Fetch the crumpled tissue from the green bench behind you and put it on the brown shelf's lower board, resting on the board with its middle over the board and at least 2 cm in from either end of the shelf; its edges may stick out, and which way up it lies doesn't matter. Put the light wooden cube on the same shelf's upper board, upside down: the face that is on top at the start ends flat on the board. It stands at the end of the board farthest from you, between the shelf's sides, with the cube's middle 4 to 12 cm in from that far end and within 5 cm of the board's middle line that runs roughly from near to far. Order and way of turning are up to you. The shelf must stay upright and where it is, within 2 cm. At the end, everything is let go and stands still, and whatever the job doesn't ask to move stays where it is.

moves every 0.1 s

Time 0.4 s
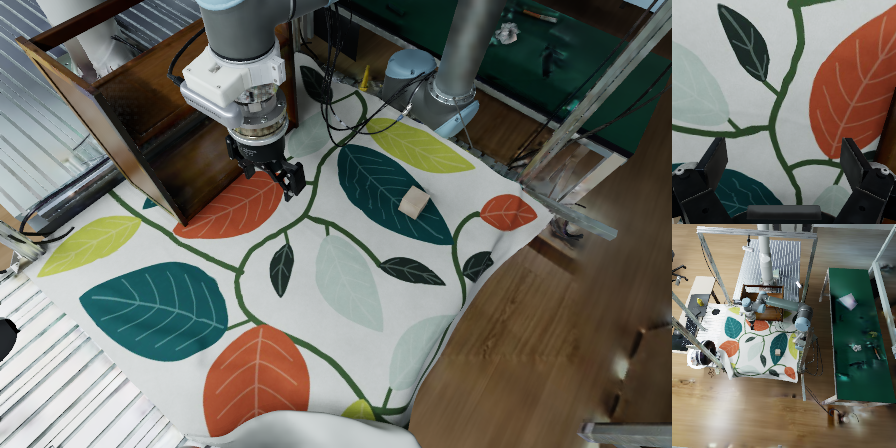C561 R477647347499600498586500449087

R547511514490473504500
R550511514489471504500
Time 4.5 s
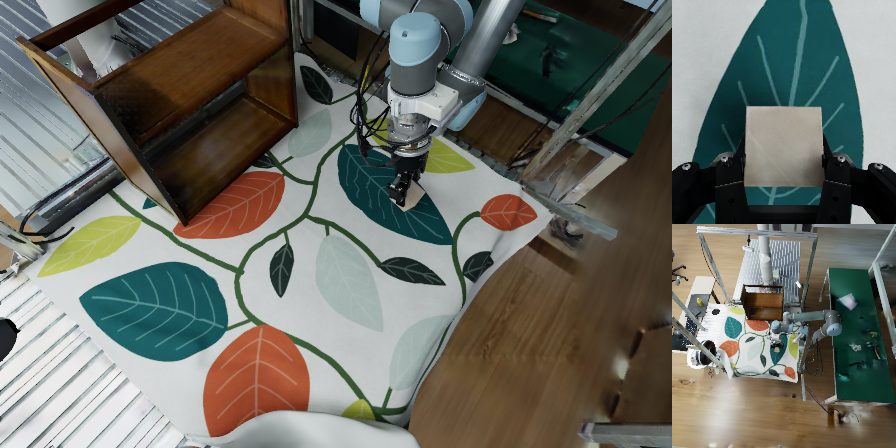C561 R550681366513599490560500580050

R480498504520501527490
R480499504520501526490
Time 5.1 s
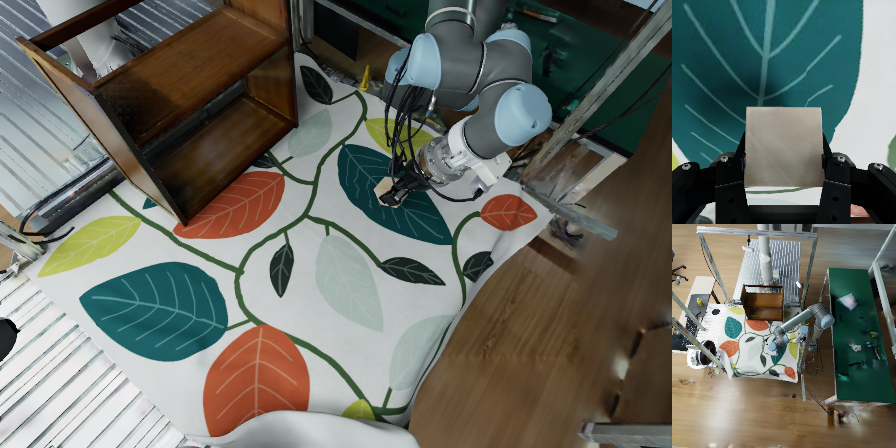C561 R539680369464589528561500579050

R481499504520500527490
R482501504520501525490
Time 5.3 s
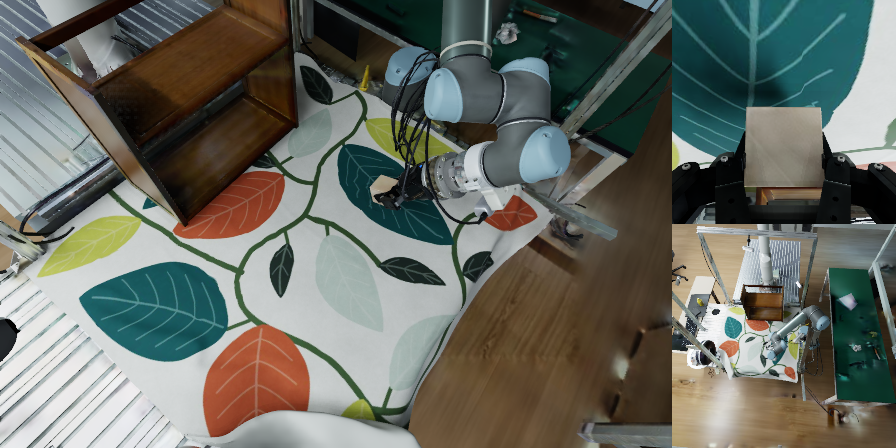C561 R535680370450578539562500579050

R482502504519500524490
R486507503515500519490
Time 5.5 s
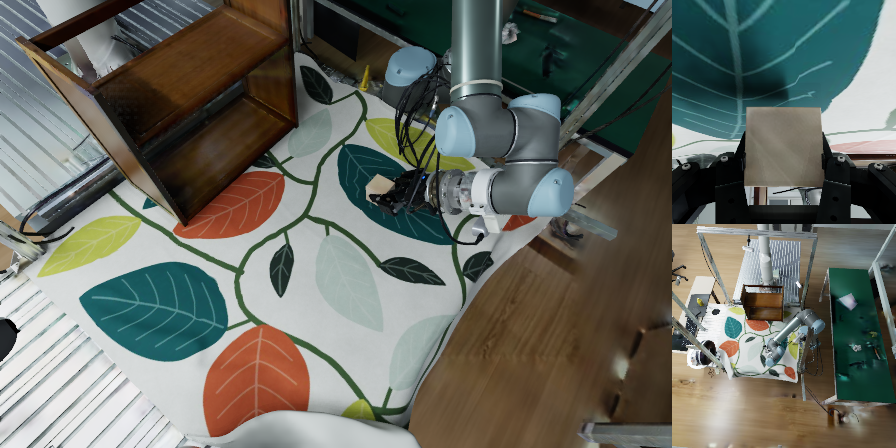C561 R532681370440565547562500579050

R489510502511500515490
R495508501505500507490
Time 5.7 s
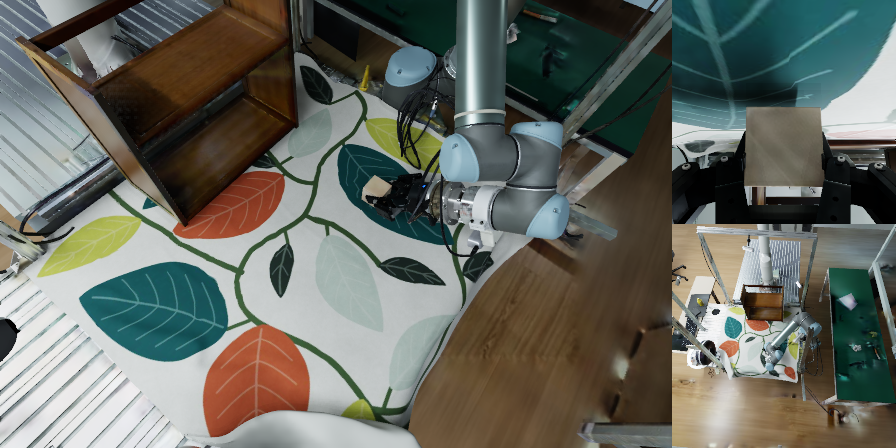C561 R531682371435557551562500579050

R498503501502500503490
hold
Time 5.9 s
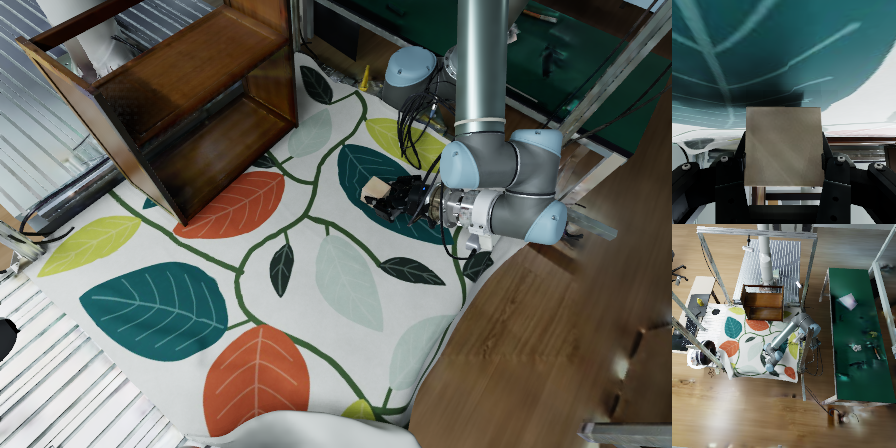C561 R530683371434555551562500579050

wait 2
R500502500
R500505500
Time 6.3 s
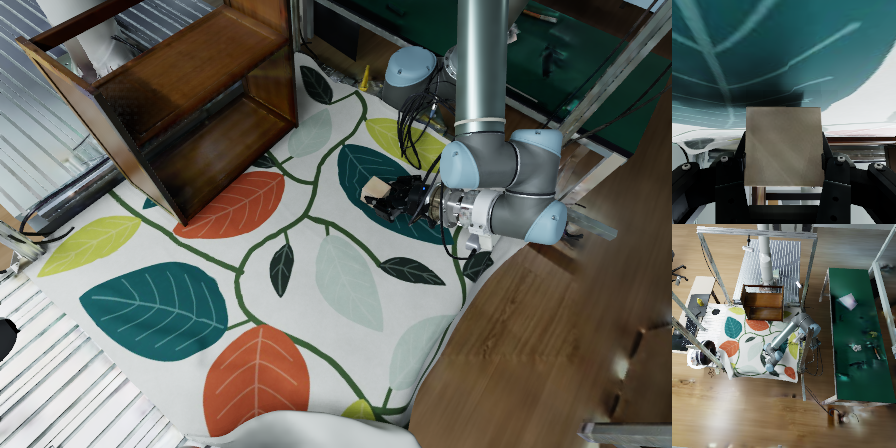C561 R530683371434555551562500579050

R500506500
R500506500
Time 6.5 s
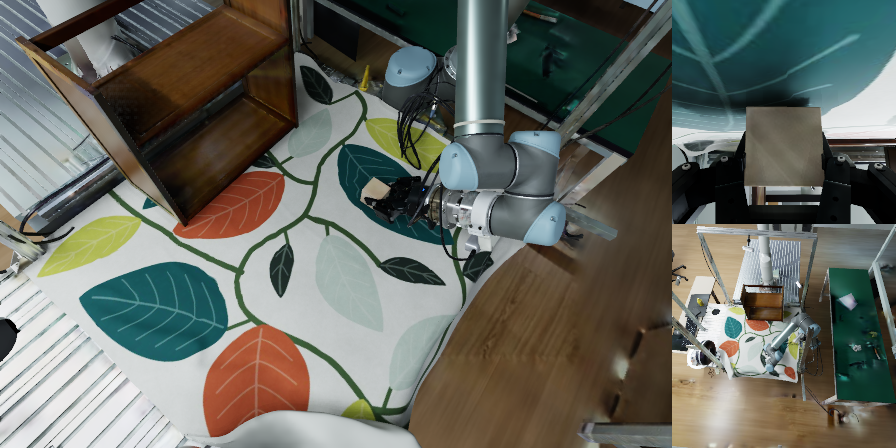C561 R530684371434556551562500579050

R500504500501500500525
R500503500501500500525
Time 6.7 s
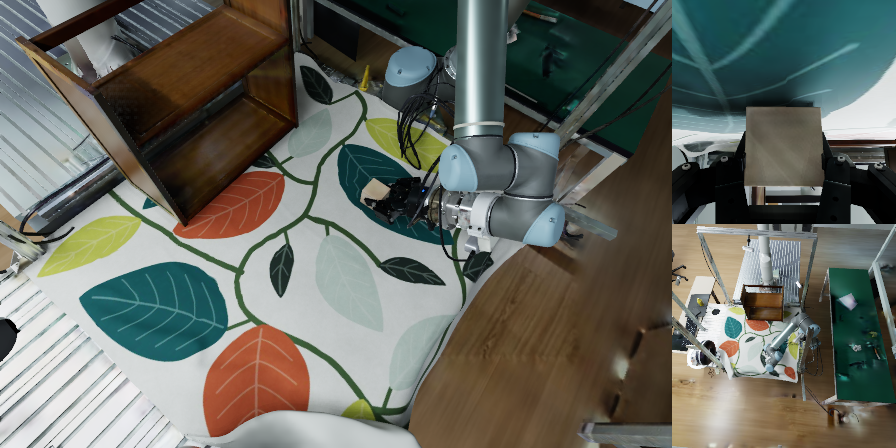C561 R530685371434555552562500579054

R500502501500500500525
R500501500500500500516
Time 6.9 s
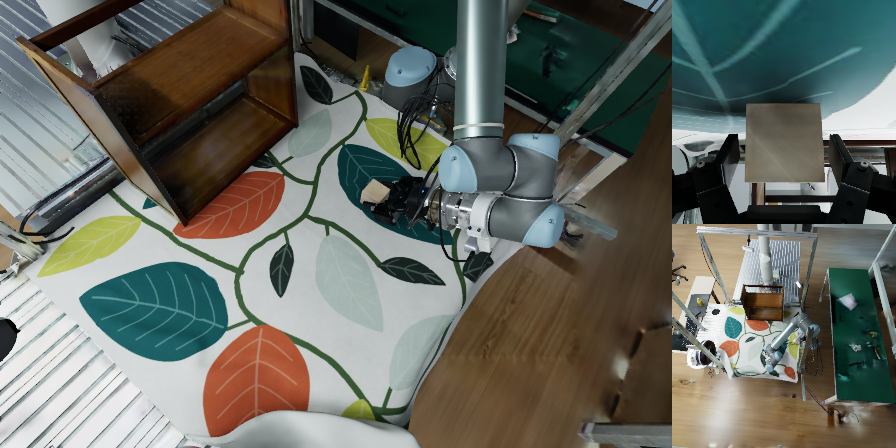C561 R530685371434555552562500579073

R500501500497500496500
R500500500494500492500
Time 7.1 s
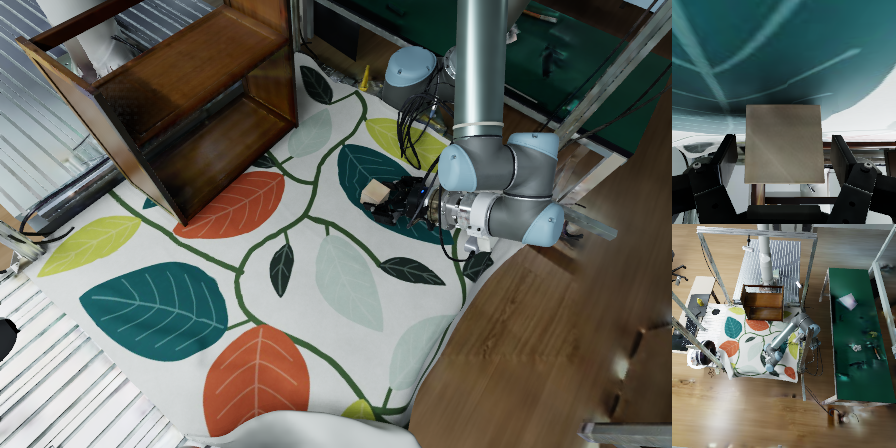C561 R530685371436558550562500579074

R500501500488500484500
R501502500484500480500
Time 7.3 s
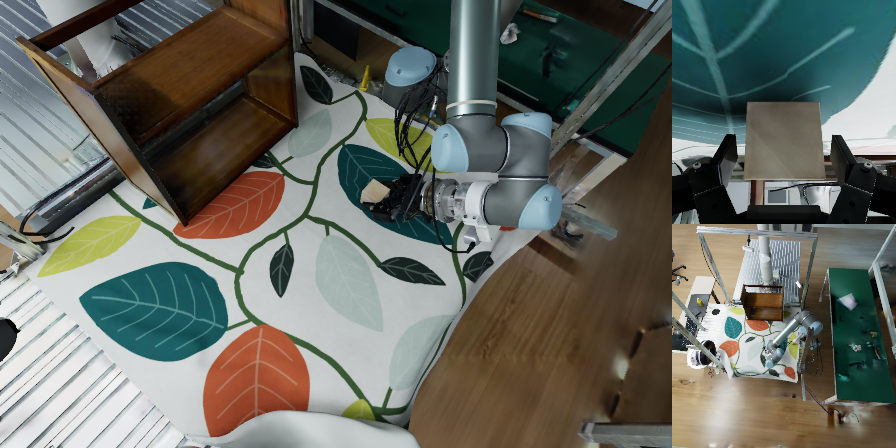C561 R531685370442568546562500579074

R501502499480500475500
R502502499479501474500
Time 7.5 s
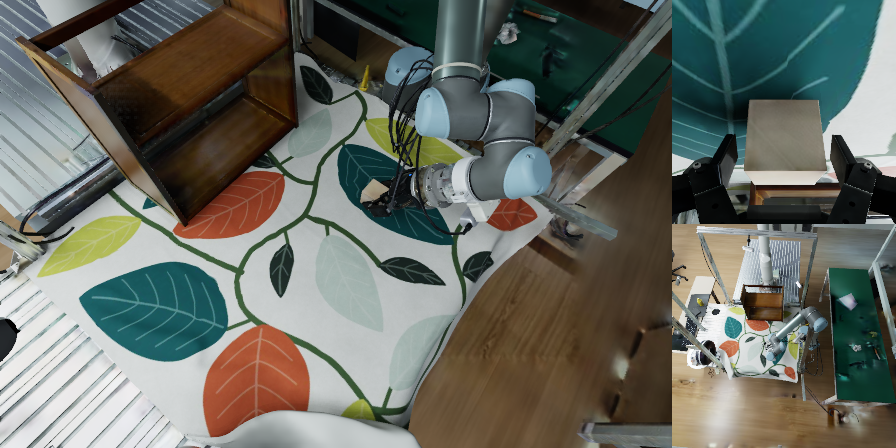C561 R531686370454581536562500579074

R502502499479500473500
R502502499479500473500
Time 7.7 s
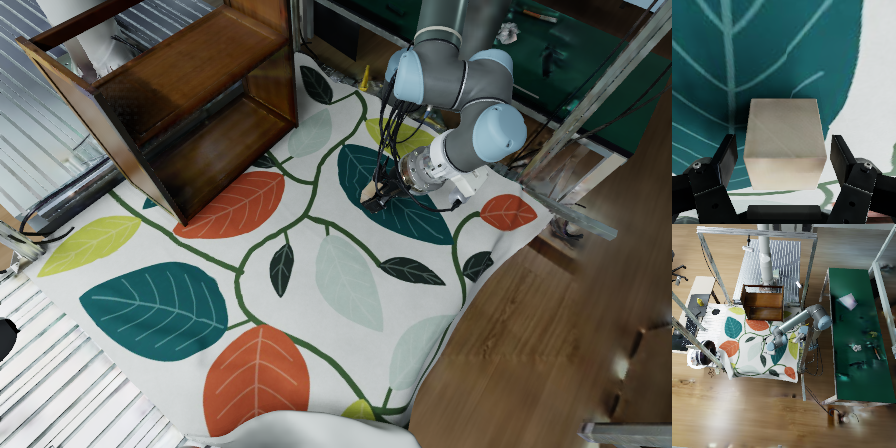C561 R531686370469592525562500579074

R502501499479500473500
R501501498479500472500
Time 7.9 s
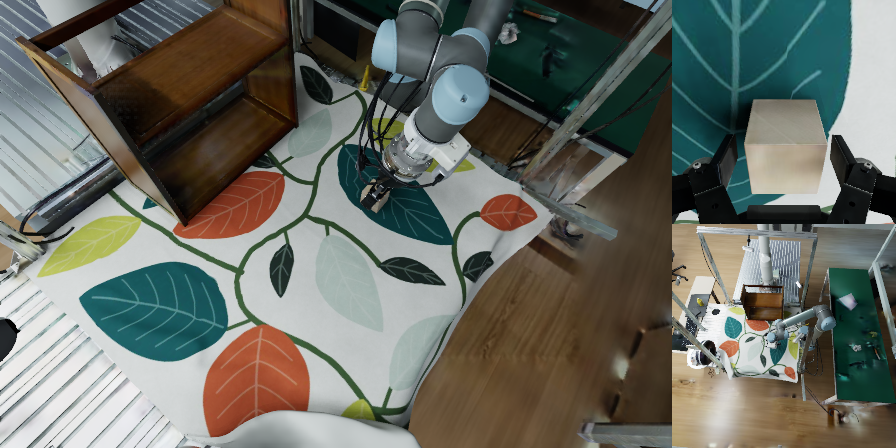C561 R532686370485598512562500579074

R502501498478500473500
R501501498478500473500
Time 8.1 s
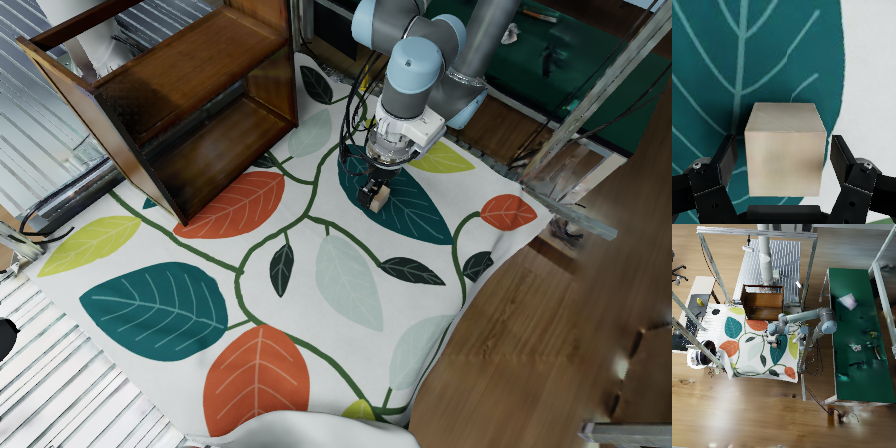C561 R532687369502600498562500579074

R502500498478501473500
R502500499479500472500
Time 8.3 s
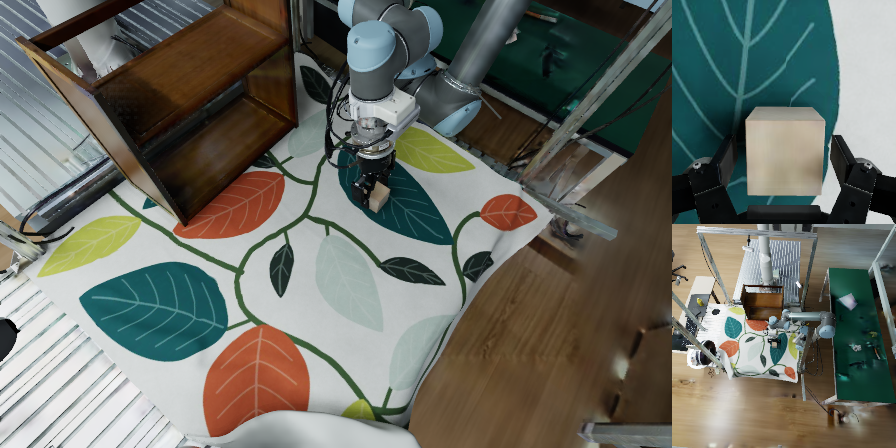C561 R532687369519597485562500579074

R502500498479500473500
R502499498480500475500
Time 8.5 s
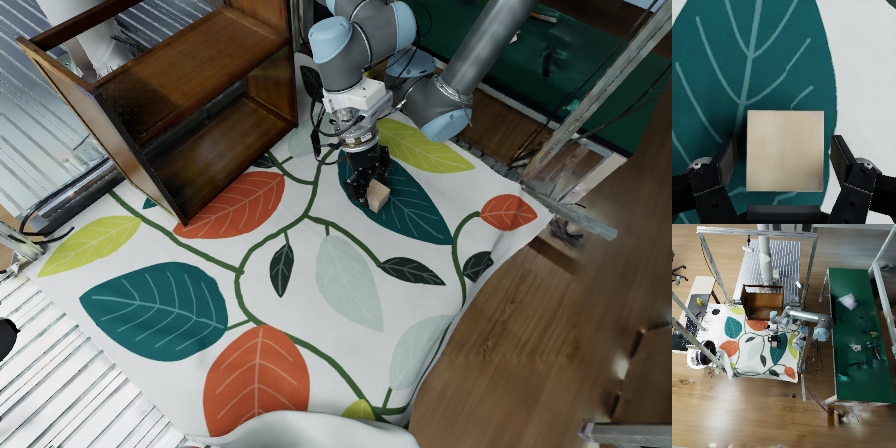C561 R533686369535590473562500579074

R501500499484500480500
R501500499488500484500
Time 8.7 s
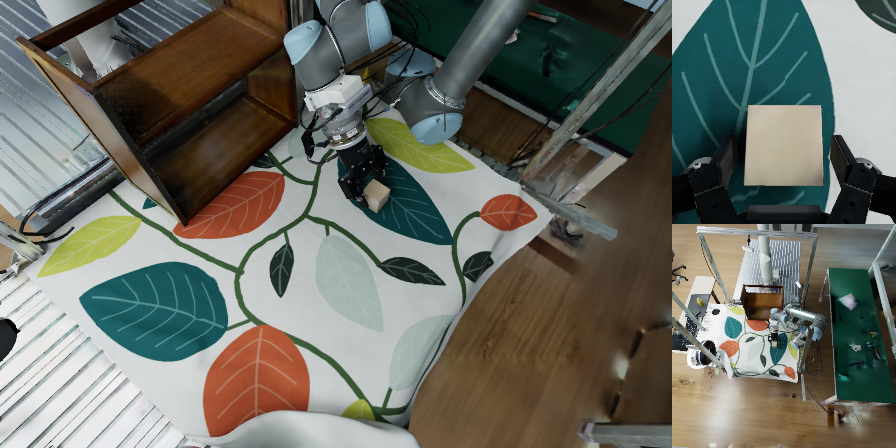C561 R533686369546581464562500579074

R501501500494500492500
R500500500497501496500
